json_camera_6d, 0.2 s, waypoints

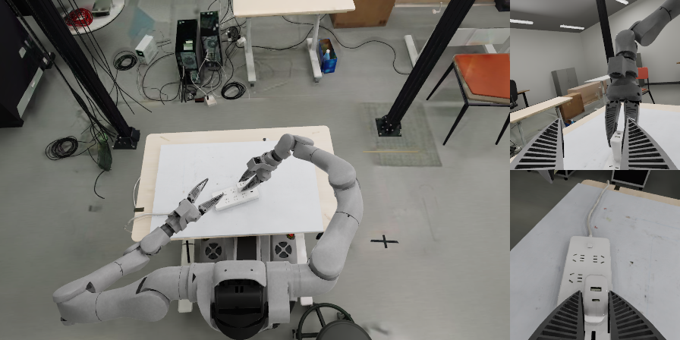R -57 74 1463, -61 55 57, -37 -83 42, 33. L -176 78 1332, 66 -63 41, 73 67 -16, 84. Camera 1375, -1 -49 -87
{"right": {"position": [-0.057, 0.074, 1.463], "rotation": [-0.703, -0.046, -0.710, -0.366, -0.832, 0.417], "gripper": 0.033}, "left": {"position": [-0.176, 0.078, 1.332], "rotation": [0.173, -0.402, -0.899, 0.727, 0.668, -0.159], "gripper": 0.084}}

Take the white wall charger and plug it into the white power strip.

{"right": {"position": [-0.057, 0.077, 1.469], "rotation": [-0.705, -0.056, -0.707, -0.365, -0.826, 0.429], "gripper": 0.000}, "left": {"position": [-0.176, 0.078, 1.332], "rotation": [0.172, -0.403, -0.899, 0.727, 0.668, -0.160], "gripper": 0.085}}
